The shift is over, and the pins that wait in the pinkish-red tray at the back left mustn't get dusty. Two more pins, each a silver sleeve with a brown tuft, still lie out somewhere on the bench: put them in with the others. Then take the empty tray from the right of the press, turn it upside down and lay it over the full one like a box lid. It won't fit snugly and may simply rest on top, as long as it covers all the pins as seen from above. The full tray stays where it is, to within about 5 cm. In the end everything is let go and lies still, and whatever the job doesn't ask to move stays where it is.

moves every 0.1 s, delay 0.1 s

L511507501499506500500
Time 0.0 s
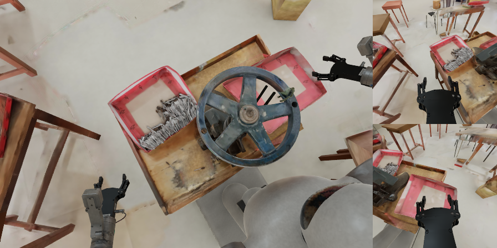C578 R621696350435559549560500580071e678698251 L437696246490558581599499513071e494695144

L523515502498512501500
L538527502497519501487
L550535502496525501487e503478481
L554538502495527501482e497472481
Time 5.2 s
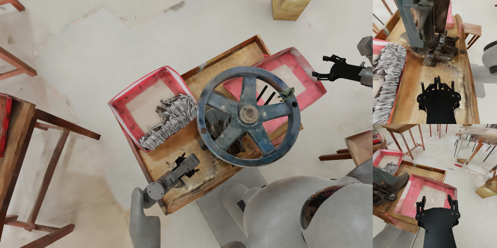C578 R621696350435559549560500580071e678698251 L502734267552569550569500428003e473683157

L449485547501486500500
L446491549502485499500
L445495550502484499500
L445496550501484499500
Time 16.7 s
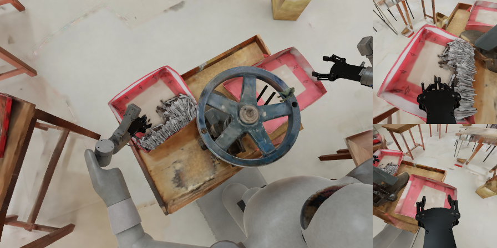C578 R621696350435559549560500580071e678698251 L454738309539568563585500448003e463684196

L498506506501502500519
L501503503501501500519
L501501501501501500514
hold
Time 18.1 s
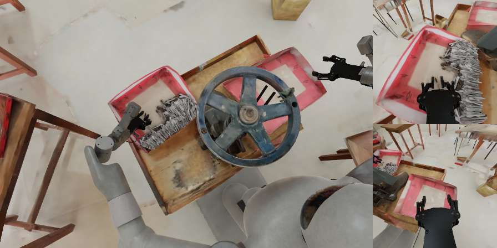C578 R624700352435561546562507578067e679696254 L454735311539564566585503447021e464685198

R533547524476507505490e518472522 L503458513515500510510
R536551526475508506485e519465528 L513458524517503517513
R540555526474508504489 L518463533517504523508
R538552525475507504485 L526467542517506528511
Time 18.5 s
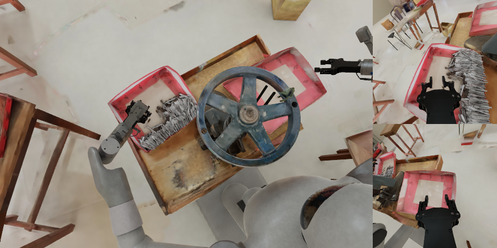C578 R637722361433569528567540562050e683686265 L457719321526555579578536449036e463684195

R535544526477507504490 L532469548518507531507
R527530521484506503491e494469545 L536470549519507531510
R519513518492504502495e492477534 L536475547518507531507e511511528
R511504511497502499500 L537480546517507532509e513512530
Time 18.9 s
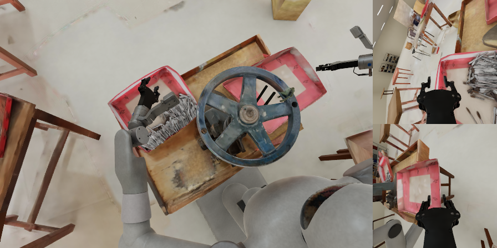C578 R648738368431571514568557545037e682676279 L468708341509542590545579459047e466686203

R502497508 L540484545518507531506
R500496503 L541490543518506531508
Re502489503 L541496541517506531506
Re503487503 L540499539516506530507
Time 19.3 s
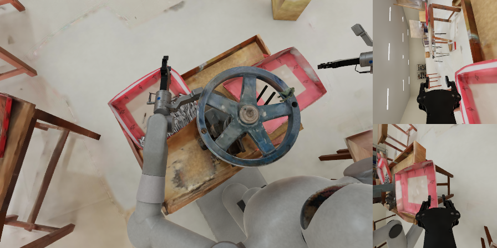C578 R647736370430570516568558544036e681674283 L484703360503519598497598481056e472690216

R504502499 L536500537516505529505
L525500527511503521505
L516500518506501512500
L504497509504500506500
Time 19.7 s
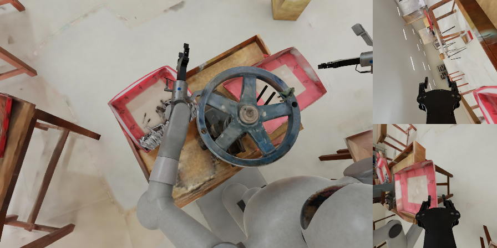C578 R648737370431571515569557544036e682671283 L496703371506504600466594498062e478690227

Re501492502 L500498503
Re501493502 L497498500
R502500500 L498498500
L498498500
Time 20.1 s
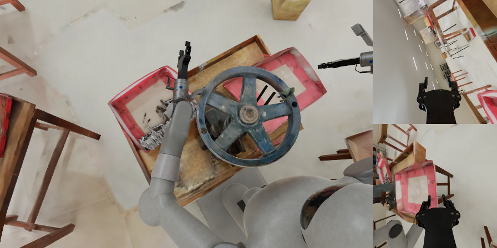C578 R648737370432571515569557544036e682670283 L496703372506503600465594499062e479690228

L498498500
L498498500
hold
hold
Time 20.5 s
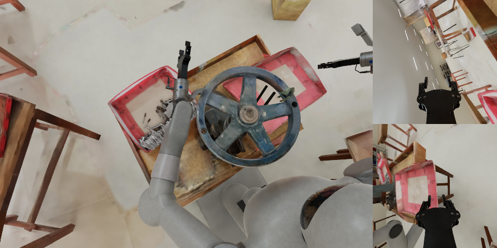C578 R648737370431571515569557544036e682670283 L496703372506503600465593499062e479690228

hold
hold
R496504501500499499500
R493508502500499498500
R486513505500498497495
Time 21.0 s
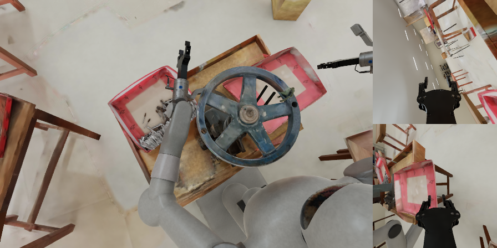C578 R647738370433573515570556545036e682671284 L496703372506503600464593499062e479690228

R482518505500498495495
R478516507501498496494e493508506
R479516505501497496500
R485511504501498497487
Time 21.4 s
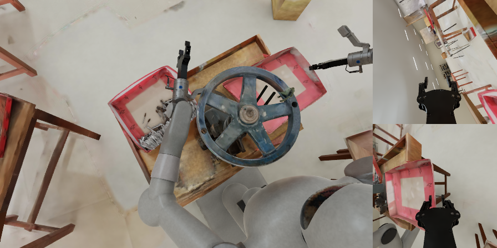C578 R641746372439578513573549547030e679674286 L496703372506503600464593499062e479690228

R489506503501499499489
R495504501500500499475
R497502500500500500480
R497501500500500500491
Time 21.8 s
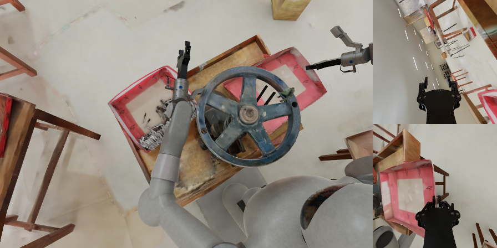C578 R639748373440579513573548548003e678676287 L496703372506503600464593499062e479690228

R498501500
hold
hold
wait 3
R500491500
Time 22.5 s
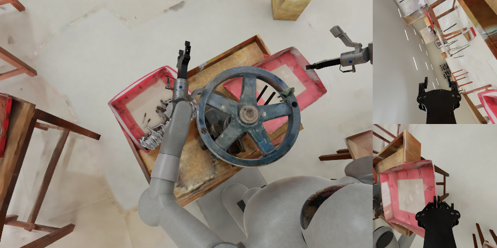C578 R638747373440579514573548548003e678675287 L496703372506503600464593499062e479690228

R501481500
R502464501
R503454502
R503460502
